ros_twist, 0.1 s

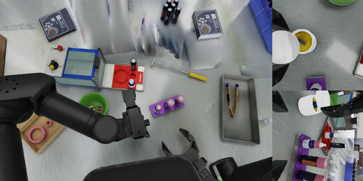R 170 -164 67, 79 48 -39, 52 -86 0, 99. L 209 -1 108, 0 0 -100, 18 -98 0, 73. Camera 176 -2 830, 27 -1 -96, -5 -100 0

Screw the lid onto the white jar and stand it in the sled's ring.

right_twist: {linear: {x: -0.011, y: 0.141, z: -0.012}, angular: {x: 0.06, y: -0.06, z: 0.26}}
right_gripper: {position: 0.100}
left_twist: {linear: {x: 0.008, y: 0.020, z: -0.004}, angular: {x: 0.00, y: 0.02, z: 0.17}}
left_gripper: {position: 0.032}
